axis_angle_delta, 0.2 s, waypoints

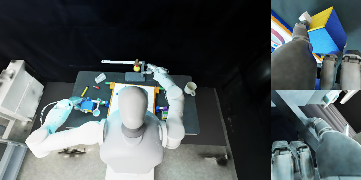R 659 -69 129, 7 71 -70, -100 9 0, 23, tips -45 -81 198, -43 -113 198, -24 -78 97, -3 -79 92, 16 -86 81. L 298 437 87, -6 -22 -97, 100 6 -8, 81, tips -56 55 197, -57 151 196, -24 80 99, -4 81 93, 14 86 82. Camera -173 -13 1281, 47 1 -88, 2 -100 1

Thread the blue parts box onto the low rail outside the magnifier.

right rotation: -0.82 -0.32 -0.47 0.1; gripper: 1.2; thumb: 0.0 0.0 0.0; index: 0.0 0.0 0.0
left position: -0.2 -0.8 -0.4; rotation: -0.15 -0.97 -0.18 3.0; gripper: 6.7; thumb: 0.0 0.0 0.0; index: 0.0 0.0 0.0
